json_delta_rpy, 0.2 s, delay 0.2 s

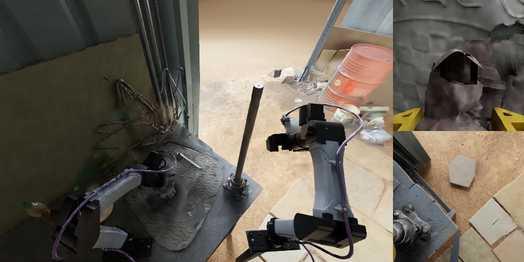R 276 -357 313, 49 0 -87, -1 -100 -1, 93. L 268 202 73, 31 -2 -95, -4 -100 0, 46. Camera -126 -5 871, 67 -1 -74, -5 -100 -3

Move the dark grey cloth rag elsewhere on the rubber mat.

{"left": {"position": {"x": -26.1, "y": -21.1, "z": 25.8}, "rotation": {"roll": 0.0, "pitch": 0.0, "yaw": -8.6}, "grip": 0.00}}
